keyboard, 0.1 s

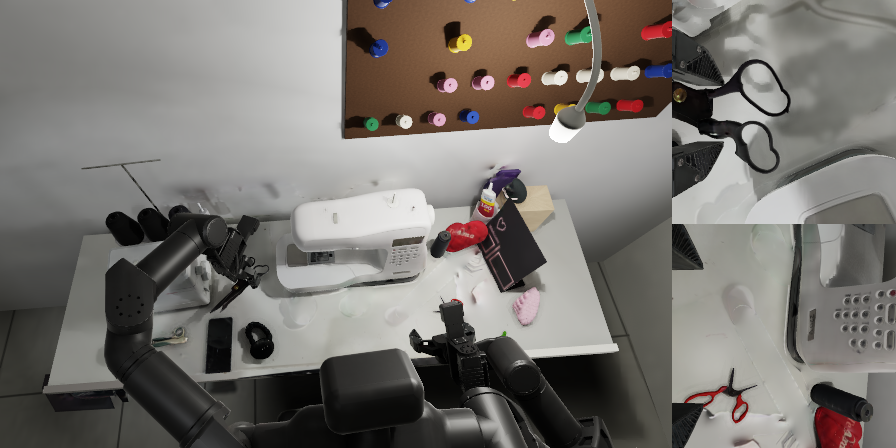R 256 1126 261, -10 83 55, 98 -1 19, 108. L -274 1191 409, 1 100 0, 95 -1 -32, 54. Camera 1293, 0 89 45, 100 1 0

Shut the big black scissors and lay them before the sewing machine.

L> d6 r3 s9 e4 x40
